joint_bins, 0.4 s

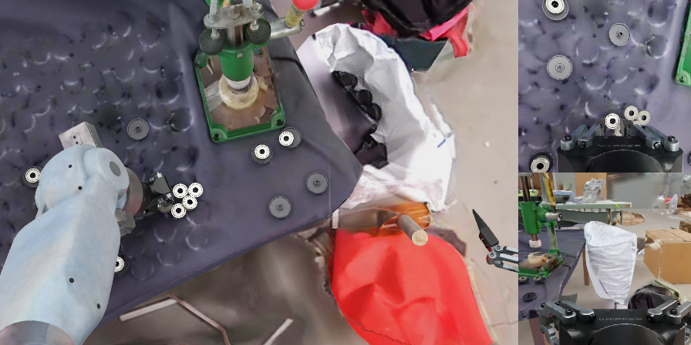R joints -99 80 34 128 9 -14 -5, 412 -210 110, 95 14 -29, 15 -99 0, 103. L joints -46 -59 121 -71 -163 40 -11, 564 241 15, 6 -23 -97, 12 -97 23, 21. Camera 291 183 1215, 22 -7 -97, -31 -95 0

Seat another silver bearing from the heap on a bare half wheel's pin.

128 128 128 128 128 128 128 255 117 129 129 115 123 121 117 44
